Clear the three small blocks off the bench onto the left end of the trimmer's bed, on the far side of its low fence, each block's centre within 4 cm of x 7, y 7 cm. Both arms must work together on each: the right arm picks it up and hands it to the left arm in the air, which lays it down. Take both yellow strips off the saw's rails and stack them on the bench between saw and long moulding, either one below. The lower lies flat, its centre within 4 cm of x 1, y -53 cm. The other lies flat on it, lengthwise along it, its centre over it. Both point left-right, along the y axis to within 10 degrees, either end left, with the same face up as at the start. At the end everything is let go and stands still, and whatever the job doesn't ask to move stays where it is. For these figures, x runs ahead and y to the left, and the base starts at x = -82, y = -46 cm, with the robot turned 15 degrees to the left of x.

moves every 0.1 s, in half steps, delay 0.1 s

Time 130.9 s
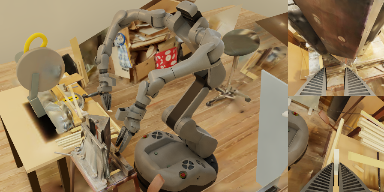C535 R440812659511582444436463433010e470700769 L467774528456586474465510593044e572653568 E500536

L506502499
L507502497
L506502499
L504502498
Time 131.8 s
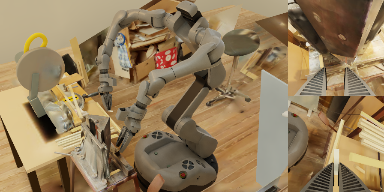C535 R442811656511579440434461436010e471699770 L467774528457586474465511593044e572653567 E500536

R536404383463510498500e497484501
R541382374459514497500e496480502
R541370379457518496500e496478502
R533370398461520494500e496478502
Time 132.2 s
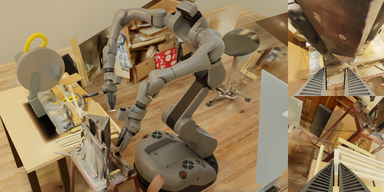C535 R450790632505559420426448457010e471696770 L467774528457586474465511593044e572653567 E500536

R525382421467518493500e497480501
R517406444474514495500e497484501
R510438466484508499500e497490501
R506470483493502500500e498494499
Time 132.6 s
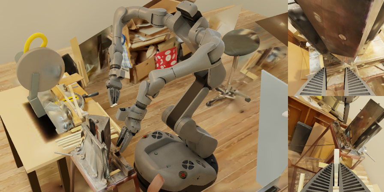C535 R454773621498543410420445476010e470693771 L467774528457586474465511593044e572653567 E500536

R502490494
R502494497
R502494497
R502496497
R502496497
R501496498
hold
